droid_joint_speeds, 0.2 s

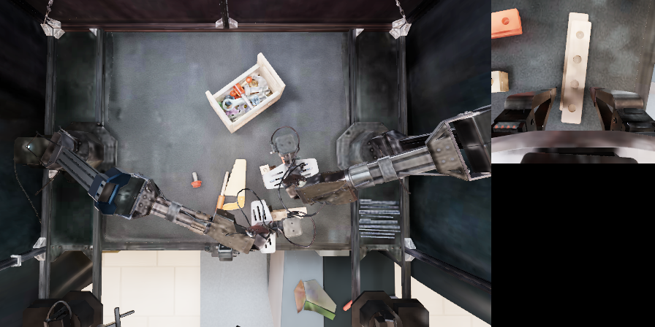R joints 22 -3 38 -22 57 107, -42 -176 65, 31 11 -94, -29 96 1, 42. L joints -23 57 -50 15 64 -40, -212 -147 22, 9 -39 -92, -98 -20 -1, 45. Camera -65 -60 817, 4 0 -100, 0 -100 0

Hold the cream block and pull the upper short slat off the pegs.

[0.00, 0.00, 0.00, 0.00, 0.00, 0.00, 0.30, 0.00, -0.01, 0.00, 0.00, 0.00, 0.01, 0.25]
